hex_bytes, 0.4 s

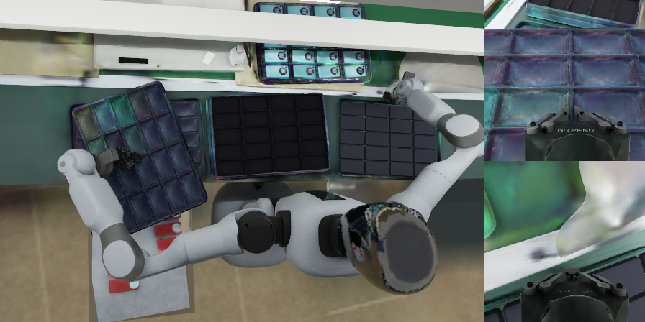R 943 1366 426, 31 94 13, 91 -25 -33, 0. L -216 1270 120, 48 86 21, 39 0 -92, 10. Camera 1376, 15 98 8, 99 -15 0

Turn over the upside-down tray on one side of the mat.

73C8477C98087FC7F9FFF8A87EA84C87F7FC741FFF
